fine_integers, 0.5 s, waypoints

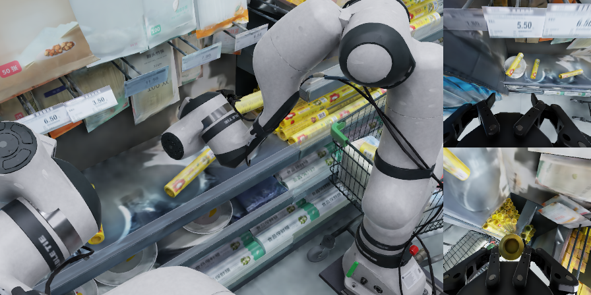R 511 -281 265, 37 -88 -31, 52 -8 85, 47. L 353 361 412, 51 1 -86, 2 -100 -1, 89. Camera -264 384 1052, 58 -45 -68, -61 -79 0
51072,-28056,26460,17150,7896,-491,4714,35290,36069,41186,-30192,-256,-8284,8864

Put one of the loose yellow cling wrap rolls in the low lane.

51444,-29862,27060,16385,7853,-981,678,35290,36069,41186,-30192,-256,-8284,8865
